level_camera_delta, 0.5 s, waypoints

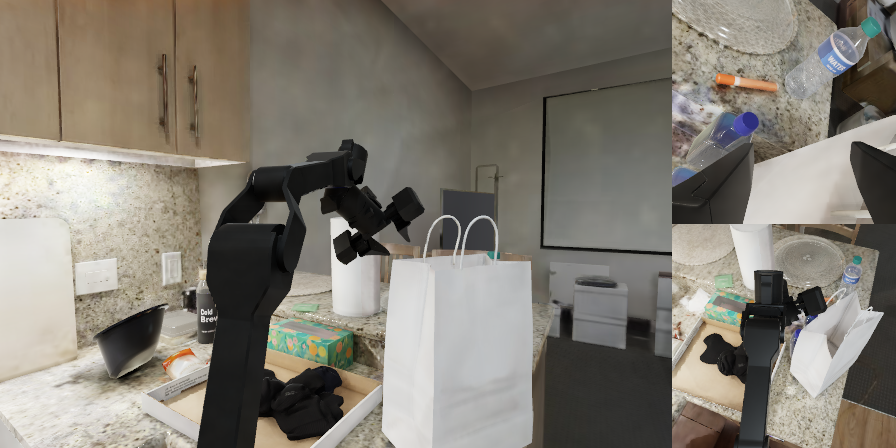R 120 84 724, 62 55 56, 77 -57 -29, 46. Camera 443, 0 6 100, 100 1 0

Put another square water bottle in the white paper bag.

R481612510460463464499
